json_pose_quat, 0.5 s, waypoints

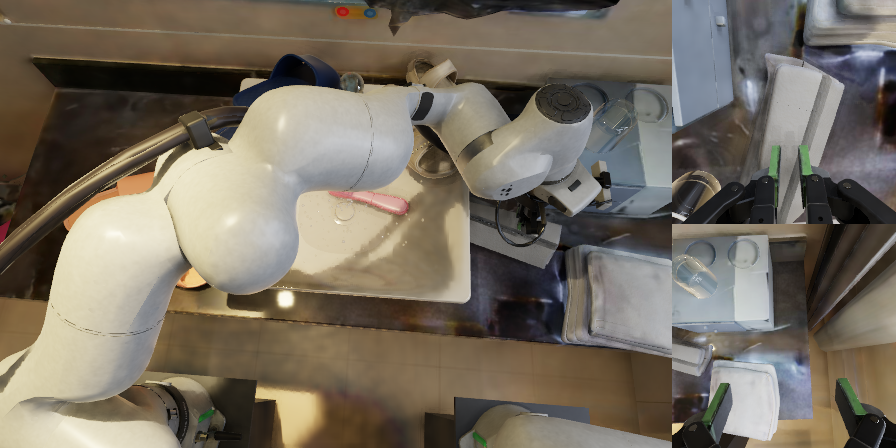R 350 -650 398, 49 1 -87, 0 -100 -2, 91. L 408 -321 92, -9 -19 -98, -100 0 9, 20. Camera 70 -3 946, 33 4 -94, 8 -100 -2
{"right": {"position": [0.350, -0.650, 0.398], "rotation": [0.007, -0.968, 0.004, -0.251], "gripper": 0.091}, "left": {"position": [0.408, -0.321, 0.092], "rotation": [0.100, 0.707, -0.699, 0.038], "gripper": 0.020}}

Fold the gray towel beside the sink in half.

{"left": {"position": [0.394, -0.306, 0.066], "rotation": [0.062, 0.708, -0.701, 0.062]}}
